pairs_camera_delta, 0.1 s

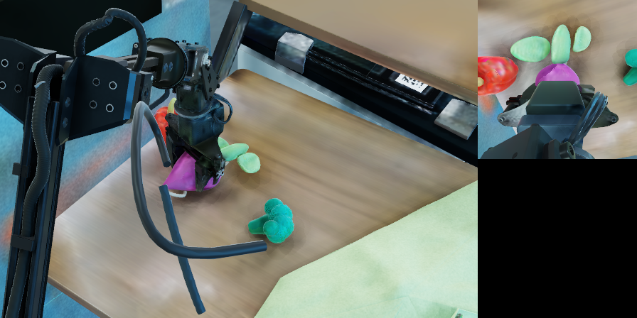R -54 10 881, 0 73 68, 63 53 -57, 40. Camera 646, 0 -73 -68

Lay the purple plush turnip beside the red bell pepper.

position x=+3 y=+8 z=+5 rotation rx=+0.5 ry=-1.4 rz=-1.4 grip=-40
